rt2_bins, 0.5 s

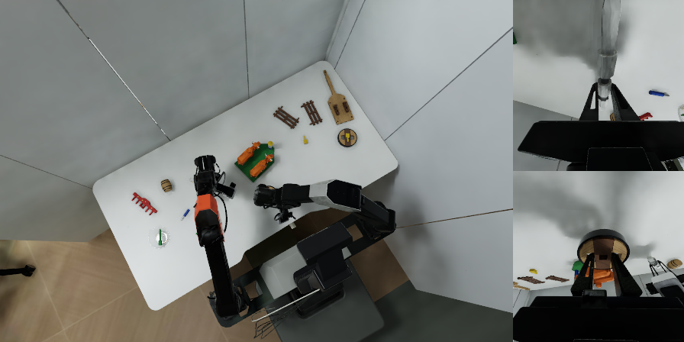R 285 5 78, 31 10 -95, 4 99 12, 25. L 435 198 45, 10 4 -99, -66 75 -4, 20. Camera 119 148 1462, 20 -10 -98, -46 -89 0

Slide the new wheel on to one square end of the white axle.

0 124 121 178 181 97 90 255 88 81 168 67 149 142 255
